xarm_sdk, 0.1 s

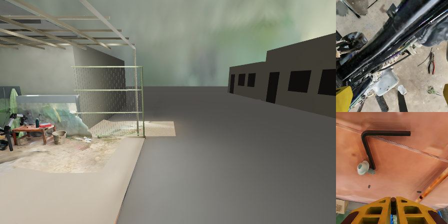R 293 -641 46, 25 26 -93, -76 64 -3, 5. L 273 359 305, 43 0 -90, 3 -100 1, 94. Camera -4521 732 1173, 48 -85 -22, -87 -49 0
right.set_servo_cartesian([292.8, -641.3, 45.7, -178.4, 20.7, -129.6])
right.set_gripper_position(42)
left.set_servo_cartesian([272.8, 358.6, 305.4, 179.4, -25.6, 2.0])
left.set_gripper_position(850)

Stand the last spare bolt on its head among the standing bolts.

right.set_servo_cartesian([265.3, -696.6, 67.7, -175.8, -4.9, -131.6])
right.set_gripper_position(0)
left.set_servo_cartesian([272.7, 358.5, 305.6, 179.4, -25.6, 1.9])
